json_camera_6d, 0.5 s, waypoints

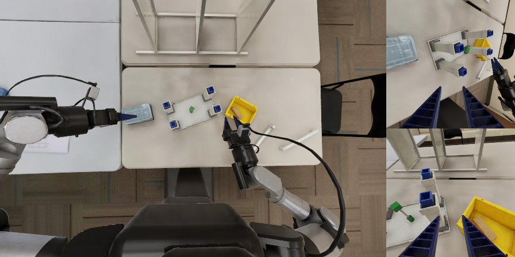R 176 -51 684, -19 -88 44, 98 -15 12, 39. L -243 -47 572, 62 -18 76, 76 -9 -64, 38. Camera 849, 4 -2 -100
{"right": {"position": [0.176, -0.051, 0.684], "rotation": [0.038, -0.453, -0.891, 0.982, -0.149, 0.118], "gripper": 0.039}, "left": {"position": [-0.243, -0.047, 0.572], "rotation": [-0.181, -0.980, -0.083, 0.764, -0.087, -0.639], "gripper": 0.038}}

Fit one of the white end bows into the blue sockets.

{"right": {"position": [0.294, 0.020, 0.738], "rotation": [0.319, -0.702, -0.637, 0.943, 0.299, 0.144], "gripper": 0.040}, "left": {"position": [-0.243, -0.046, 0.572], "rotation": [-0.182, -0.980, -0.083, 0.762, -0.088, -0.641], "gripper": 0.040}}
